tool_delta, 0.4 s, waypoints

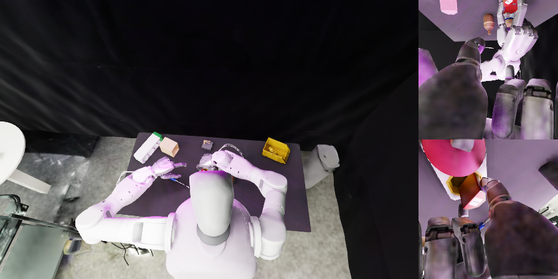R -44 1310 512, -7 99 -9, 82 0 -57, 41, tips -47 -71 199, -46 -124 200, -25 -78 97, -4 -80 91, 14 -84 82. L -173 1155 458, 65 74 16, 47 -55 69, 56, tips -49 70 195, -48 138 196, -22 83 95, -3 85 90, 15 90 78. Camera 1357, -1 87 50, 100 1 0

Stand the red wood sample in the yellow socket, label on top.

R500500502500500500488t500501500i500500500r500500500l500500500 L500500500500500500504t500500500i500500500
